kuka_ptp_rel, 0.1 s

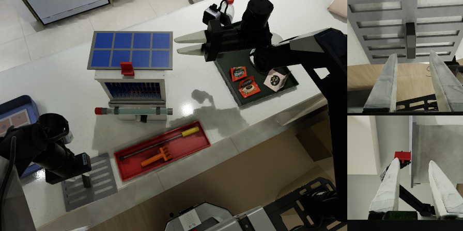R joints 4 136 -81 -54 70 86, 511 -127 267, 28 96 0, 1 0 -100, 33. L joints -11 136 -97 58 0 -6, 359 264 65, -17 0 -99, -8 -100 1, 35. Camera 174 48 717, 34 -16 -93, -42 -91 0

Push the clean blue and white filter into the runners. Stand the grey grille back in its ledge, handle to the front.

R: PTP_REL {A1 0.53, A2 0.28, A3 -0.46, A4 0.16, A5 -0.52, A6 0.01}
R: GRIP(32.4)
L: PTP_REL {A1 -0.13, A2 0.40, A3 1.58, A4 -1.99, A5 -0.02, A6 -0.13}
L: GRIP(36.0)
